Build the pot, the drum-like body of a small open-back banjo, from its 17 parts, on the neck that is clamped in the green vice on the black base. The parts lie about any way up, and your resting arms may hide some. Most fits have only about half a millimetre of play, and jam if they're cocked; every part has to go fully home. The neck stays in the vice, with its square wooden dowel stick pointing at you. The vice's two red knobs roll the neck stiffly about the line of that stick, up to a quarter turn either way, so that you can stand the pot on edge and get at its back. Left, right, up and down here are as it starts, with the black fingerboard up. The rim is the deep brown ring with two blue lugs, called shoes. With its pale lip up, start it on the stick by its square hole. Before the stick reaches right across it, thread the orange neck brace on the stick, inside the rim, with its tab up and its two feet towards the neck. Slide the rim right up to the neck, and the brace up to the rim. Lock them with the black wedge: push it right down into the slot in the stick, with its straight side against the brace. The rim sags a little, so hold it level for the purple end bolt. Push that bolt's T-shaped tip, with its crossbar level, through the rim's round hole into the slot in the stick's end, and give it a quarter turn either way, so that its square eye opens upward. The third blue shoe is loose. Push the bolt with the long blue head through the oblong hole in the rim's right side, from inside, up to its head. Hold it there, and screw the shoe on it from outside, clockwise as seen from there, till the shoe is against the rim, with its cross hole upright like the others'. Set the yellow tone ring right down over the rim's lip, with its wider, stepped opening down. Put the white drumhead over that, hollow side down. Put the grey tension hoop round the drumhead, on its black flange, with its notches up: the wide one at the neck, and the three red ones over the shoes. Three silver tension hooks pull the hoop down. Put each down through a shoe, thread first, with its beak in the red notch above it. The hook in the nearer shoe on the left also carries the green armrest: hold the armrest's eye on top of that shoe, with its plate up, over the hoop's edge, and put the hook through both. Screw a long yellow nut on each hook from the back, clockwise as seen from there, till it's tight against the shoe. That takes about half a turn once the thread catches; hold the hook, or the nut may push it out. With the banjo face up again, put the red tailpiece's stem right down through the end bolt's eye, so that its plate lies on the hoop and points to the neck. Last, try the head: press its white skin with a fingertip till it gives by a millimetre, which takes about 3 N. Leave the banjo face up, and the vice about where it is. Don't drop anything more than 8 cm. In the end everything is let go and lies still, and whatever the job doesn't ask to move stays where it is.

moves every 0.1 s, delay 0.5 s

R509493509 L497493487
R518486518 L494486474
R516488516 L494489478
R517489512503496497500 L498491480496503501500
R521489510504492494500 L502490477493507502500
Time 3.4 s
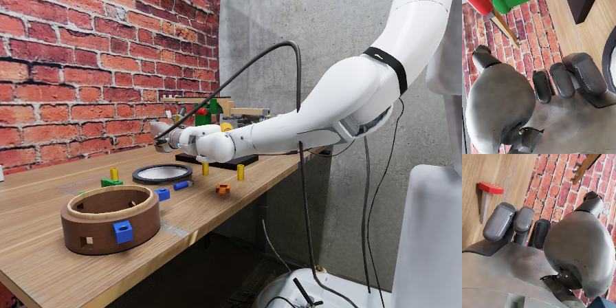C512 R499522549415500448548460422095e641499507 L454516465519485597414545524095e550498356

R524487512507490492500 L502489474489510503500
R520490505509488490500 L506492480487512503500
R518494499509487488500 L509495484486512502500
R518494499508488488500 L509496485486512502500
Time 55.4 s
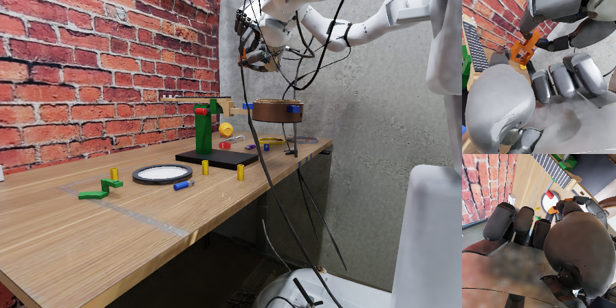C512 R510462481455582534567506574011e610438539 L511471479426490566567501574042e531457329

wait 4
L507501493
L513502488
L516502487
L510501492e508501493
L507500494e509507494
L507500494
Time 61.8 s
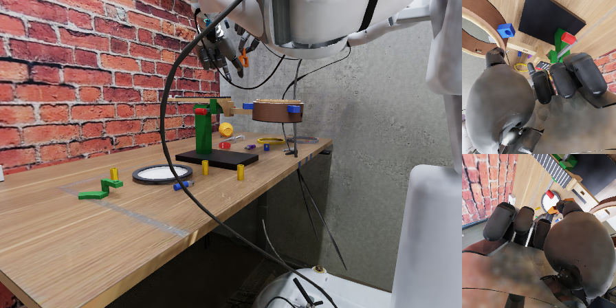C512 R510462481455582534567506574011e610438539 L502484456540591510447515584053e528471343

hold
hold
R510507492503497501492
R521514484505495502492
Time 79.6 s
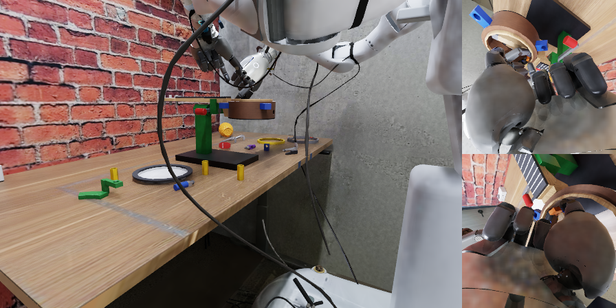C512 R506502481440571537553501585020e616459536 L501484456546588509447519583053e526470344

R517491509498517503500
R517498509497516503500
R516502509495516502500 L503492505500505506478
R515504509495516502500 L506484509500510512478
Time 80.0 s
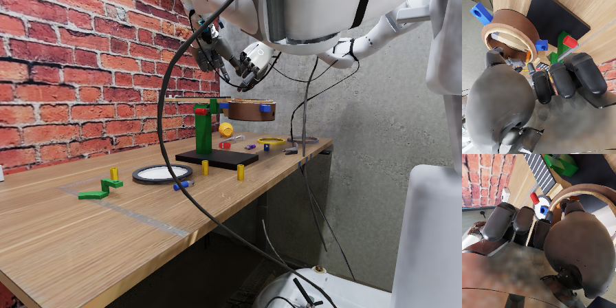C512 R509492482441570541558501581020e619456538 L501483457546588509447519583053e526469344

R514505509494516501500 L508479512500512515491
R514506509493516501500 L508479512500512516500e485483512
R514507509493516501500 L509479512500512516500e485481511
R515508508492515501500 L508479511500512516500
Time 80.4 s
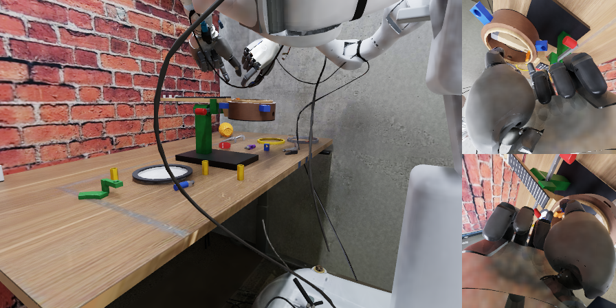C512 R514489488449569552575506566020e627457539 L501483456545589508448519583048e525467343

R515509507491515500500 L508480511500512516500
R514510508491516500500 L508479511500512516500
R514511507491515500500 L508479511500512516500e488479512
R515512506490515500500 L508479511500511516500e488476510
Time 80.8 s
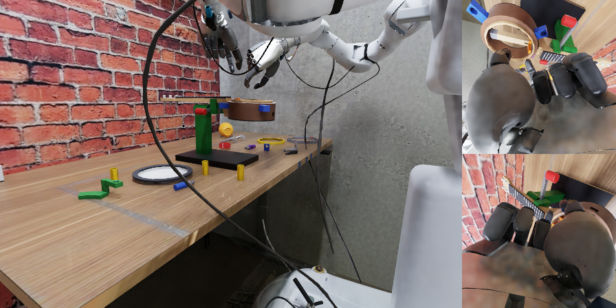C512 R519490494461572558589512545020e636460539 L503476461527596502459509591032e520463348

R515514506490515501500 L507480510500511516500
R515515505490514501500 L508480510500512516500
R517518504489514500500 L509479511500511516500
R516518505489515500500 L508479511500511517500e491475511
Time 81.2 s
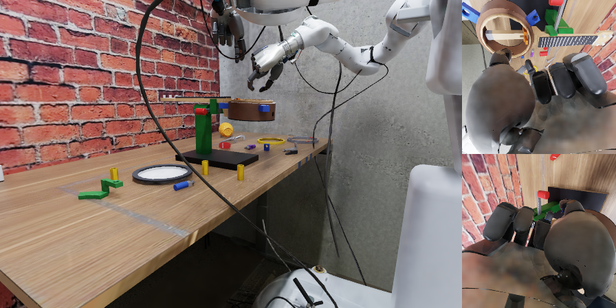C512 R524493500474578557596516521020e643463538 L506469465505600499473502596032e515457354

R516520505488514500500 L509479510501511517500e492472509
R516520504488514500500 L508479509500511517500
R517520504489514500500 L508480509500511516500
R517521503489514501500 L509479510500511516500
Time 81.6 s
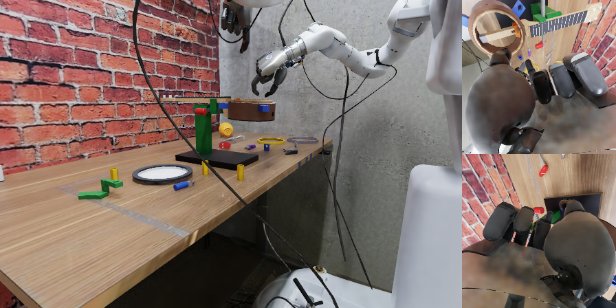C512 R530497504486585551598519496020e649466536 L509461468483599500488498599032e511450359

R518522503489515501500 L507479509500510517500e495472511
R518522503489515501500 L508479510500510517500e496468509
R518522502488514501500 L508479509499509518500
R517523503489514502500 L508479509499509518500
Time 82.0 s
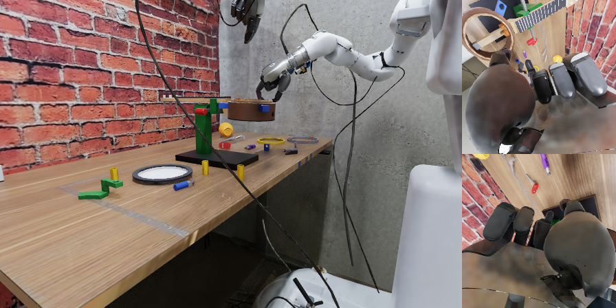C512 R536504509495591540595517472020e655469533 L512453472461592505504497600032e508441364

R518523504490515503500 L510479509499510517500
R519525503489516502500 L509479509499510517500e501470511
R520527504490516502500e513510487 L505487506499506511500e502475502
R519527505491516503500e515512485 L501494501500502504500
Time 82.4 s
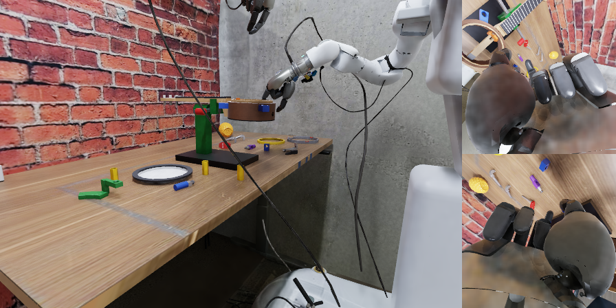C512 R543512512502596527586513450020e660473529 L515445476442581511518500598032e506431369

R519530503492514503500
R518530502493512502500
R515526502494511501500 Le501493496
R509515500496506501500e510516480 Le501491495
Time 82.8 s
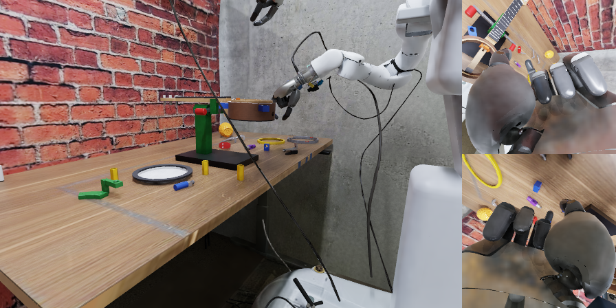C512 R551522516502599511570507429020e666478524 L519436480427565520531507595032e506423374

R503512499498502501500e510515480
R502514500499502500500
R503515499
R501511498499501501500
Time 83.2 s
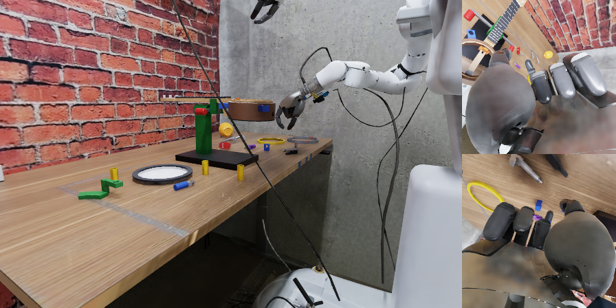C512 R557531518500600503557502418020e671482519 L518436479427565520531507595032e506420374

R501510498e506509486
R501509499e505510485
R501509499499502500500 Le501494497
R501508499 Le501494497
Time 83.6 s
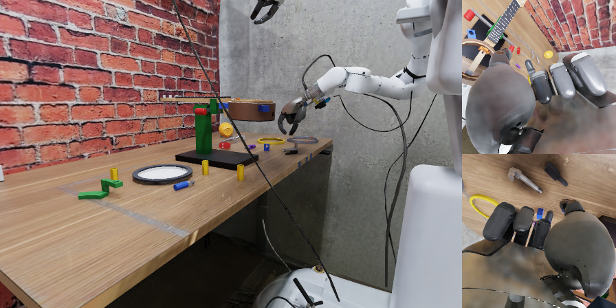C512 R559537519500600501553501415020e674486512 L518436479426565520531507595032e507418372

R500507497
R499504498
R499502497
R499500497
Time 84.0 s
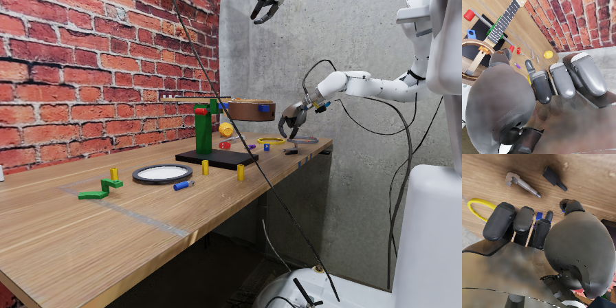C512 R559540519500600500553500415021e676488509 L518436479427565520531507595032e507418372

R499500497
R499500498
R499500498
R498500497
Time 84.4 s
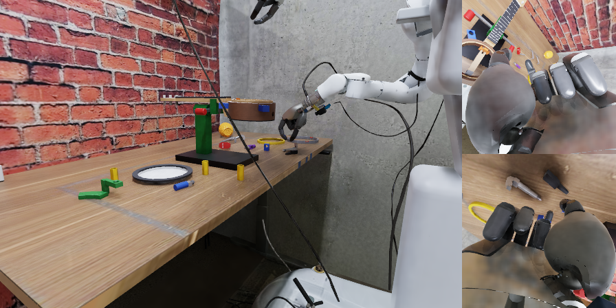C512 R560542519500600500551500414021e676489507 L518436479426565519531507595032e507417371

R498499498
R498499498
R498499498e502503495
R498500498e502503495
R499500498
hold
R499500498
R499500498
R499500498
R499500498
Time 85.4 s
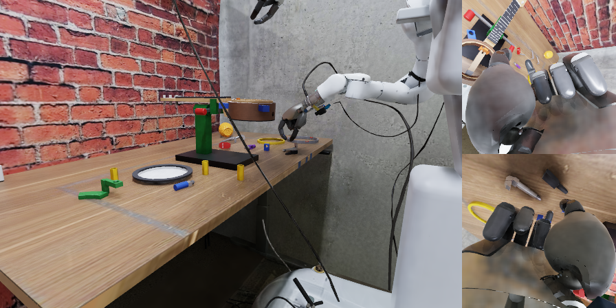C512 R559542519500600500552500414021e676490506 L518436479426565519531507595032e507417371

R499500498
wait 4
R500511499
R499520499
R502521498
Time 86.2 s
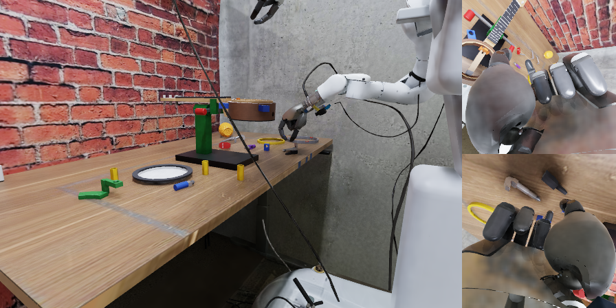C512 R559542518500600500552500414021e676490506 L518436479426565519531507595032e507417371

R502518498
R501515499
R501515499
R501512499
R501510498
R501509499
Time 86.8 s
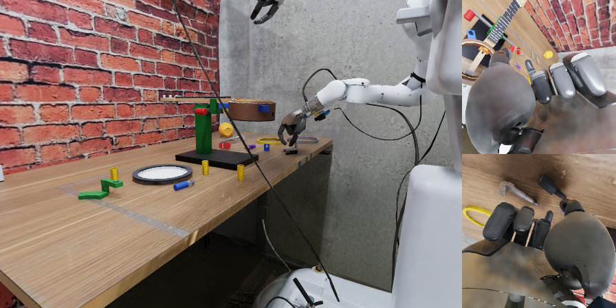C512 R559548518499600500552500414021e677492504 L518436479426565519531507595032e507417371

R500509499
R500509499
R500507499
R501504499
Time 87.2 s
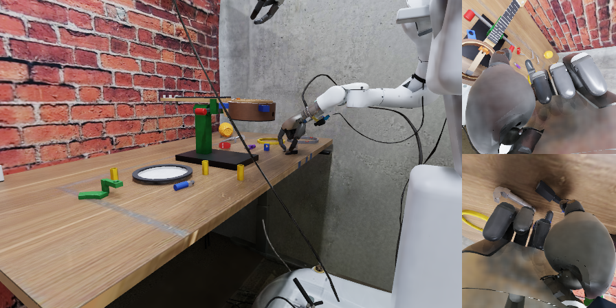C512 R559553518499600500552500414021e677493502 L518436479426565519531507595032e507417371

hold
hold
hold
hold
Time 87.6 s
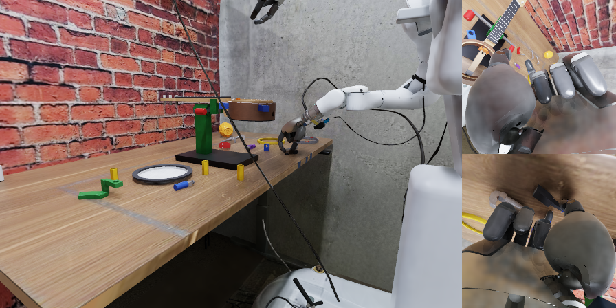C512 R559556518499600500552500414021e677493501 L518436479426565519531507595032e507417371

hold
R501501499499500500500
hold
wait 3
R501501500499500500478
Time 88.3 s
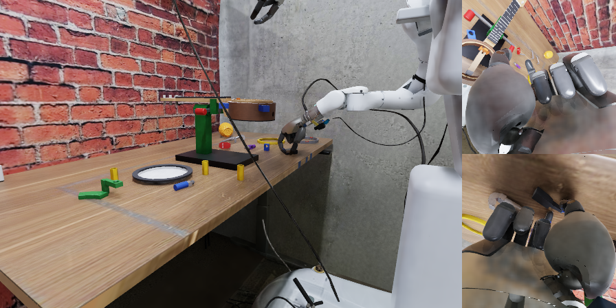C512 R559556517499600500552500414021e677494500 L518436479426565519531507595032e507417371

R501501500499500500478
hold
R499499502
R499499501
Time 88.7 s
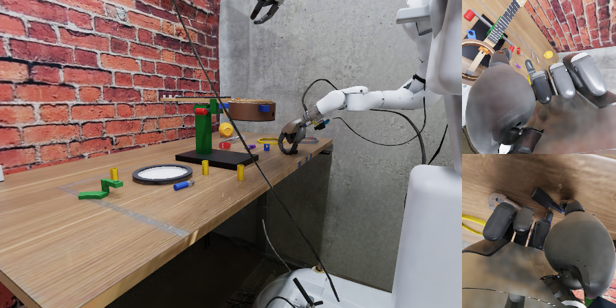C512 R559556517499600499552500414021e677493500 L518436479426565519531507595032e507417371

hold
hold
R499500501
R499501501
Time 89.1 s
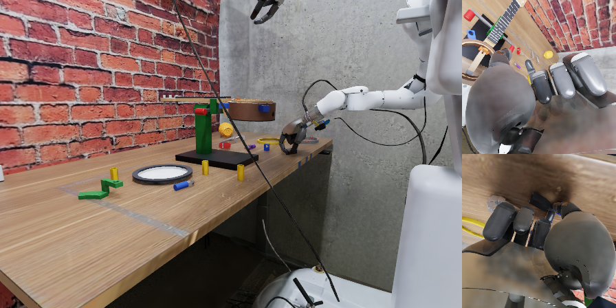C512 R560557517500600498552498414001e678493500 L518436479426565519531507595032e507417371

R499502501
R500502501
hold
hold
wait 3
